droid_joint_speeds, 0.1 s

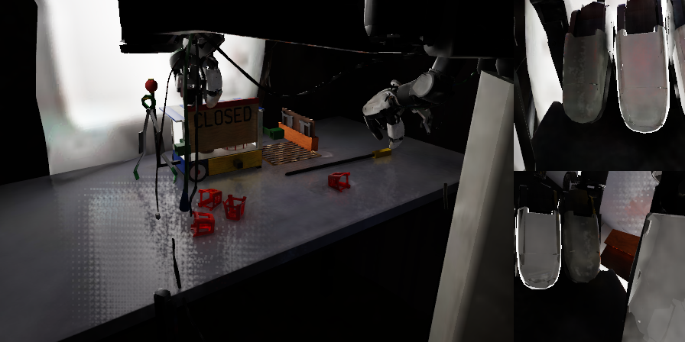R joints -66 -47 43 -113 -62 68, 367 -366 45, 15 8 -99, -97 20 -14, 35, tips 41 100 68, 43 39 74, 27 74 5, 41 73 -7, 56 69 -19. L joints 5 -68 70 50 28 1, 530 85 183, -13 -68 -73, 98 -20 1, 3, tips 35 -88 70, 36 -58 72, 19 -74 13, 33 -75 -2, 47 -74 -14. Camera -288 583 412, 73 -56 -38, -61 -79 0

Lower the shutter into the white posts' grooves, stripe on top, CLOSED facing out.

[0.00, 0.00, 0.00, 0.00, 0.00, 0.00, 0.57, 0.000, 0.000, 0.000, 0.000, 0.000, 0.000, 0.000, 0.000, 0.000, 0.000, 0.000, 0.000, 0.000, 0.000, 0.000, 0.12, -0.01, 0.01, 0.17, -0.07, -0.21, 1.00, 0.000, 0.000, 0.000, 0.000, 0.000, 0.000, 0.000, 0.000, 0.000, 0.000, 0.000, 0.000, 0.000, 0.000, 0.000]
